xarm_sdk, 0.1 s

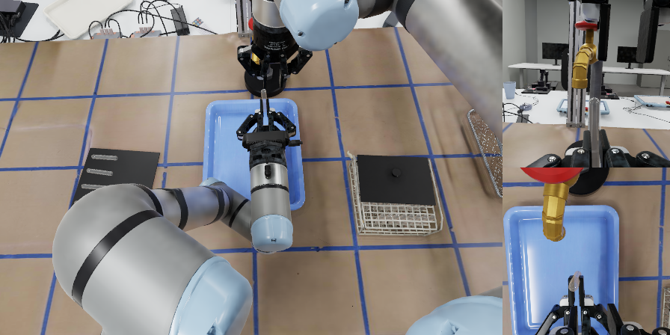R 604 -53 277, 0 0 -100, 1 -100 0, 30. L 606 -37 190, 100 1 -6, 1 -100 6, 10. Camera 176 -17 806, 41 2 -91, -2 -100 -3
right.set_servo_cartesian([604.4, -53.2, 276.7, -180.0, -0.1, 0.6])
right.set_gripper_position(290)
left.set_servo_cartesian([606.3, -36.7, 190.1, 136.0, -84.8, 44.6])
left.set_gripper_position(101)

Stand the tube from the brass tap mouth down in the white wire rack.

right.set_servo_cartesian([603.6, -44.0, 244.3, -180.1, 0.0, 0.5])
right.set_gripper_position(291)
left.set_servo_cartesian([594.7, -44.7, 201.6, 100.1, -89.8, 80.4])
left.set_gripper_position(1)
